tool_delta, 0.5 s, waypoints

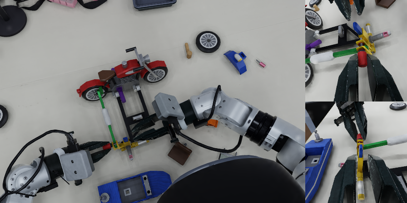R -33 620 154, -91 25 -33, -30 13 94, 14. L -102 636 128, 79 45 42, 26 39 -88, 10. Camera 684, 0 94 34, 100 0 0

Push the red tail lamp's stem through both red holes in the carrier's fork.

R500500500500500500501 L499500499500500500513
